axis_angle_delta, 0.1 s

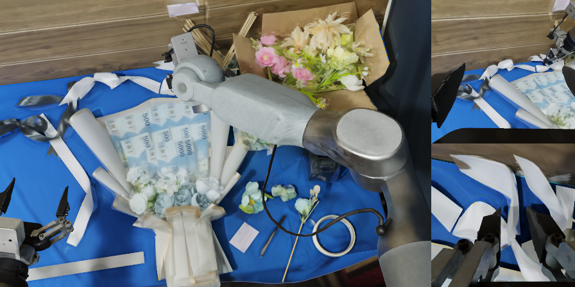R 720 45 19, 49 9 -87, 17 -98 0, 25. L 422 323 278, 92 -28 -26, -29 -96 0, 92. Camera 125 65 1182, 33 -6 -94, -17 -99 0

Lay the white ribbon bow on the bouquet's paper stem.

right position: -0.2 0.1 -0.2; rotation: -0.28 0.78 0.56 0.3; gripper: 2.4
